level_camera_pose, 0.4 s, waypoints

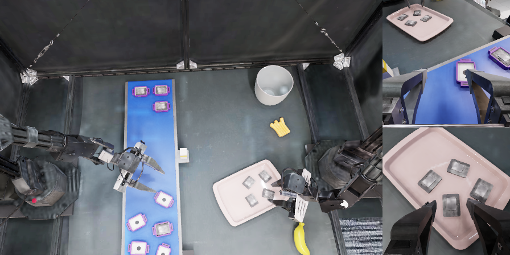R 255 984 189, -70 68 22, 32 3 95, 41. L -104 933 215, 81 48 -33, -40 3 -92, 53. Camera 1019, 0 92 39, 100 0 0
R564746297430568522532503595041 L474733304581548467460503408053

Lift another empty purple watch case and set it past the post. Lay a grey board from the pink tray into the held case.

L473738295576551459453500412053
